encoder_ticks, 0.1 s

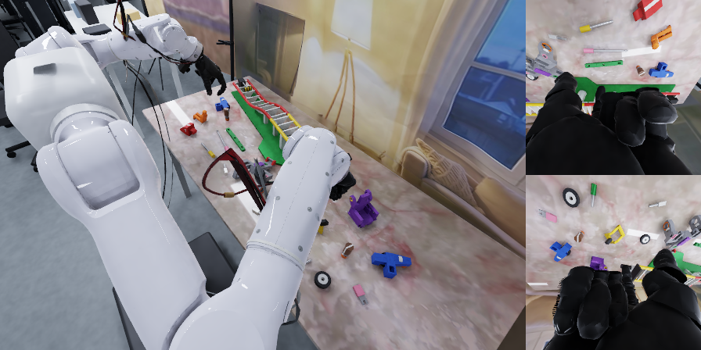R joints -89 -16 89 -120 -13 25 52, 396 -292 258, -17 60 -78, -79 39 47, 48, tips -26 -123 182, -22 -182 187, -18 -134 104, -4 -136 98, 14 -135 95. L joints 69 -19 -72 -119 21 23 -62, 405 281 256, -18 -59 -78, 82 35 -45, 43, tips 0 128 198, 4 181 187, 1 131 108, 14 131 99, 30 132 94. Camera 39 -550 773, 39 54 -75, 81 -59 0
1038,1871,3055,681,1897,2338,2645,48,-26,-123,182,-22,-182,187,-18,-134,104,-4,-136,98,14,-135,95,2837,1831,1234,693,2292,2305,1347,43,0,128,198,4,181,187,1,131,108,14,131,99,30,132,94

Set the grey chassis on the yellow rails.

1038,1871,3055,681,1897,2338,2645,47,-26,-122,182,-22,-183,187,-18,-134,104,-4,-136,98,14,-135,95,2838,1797,1265,697,2322,2222,1392,42,0,128,198,4,181,187,1,131,108,14,131,99,30,132,94
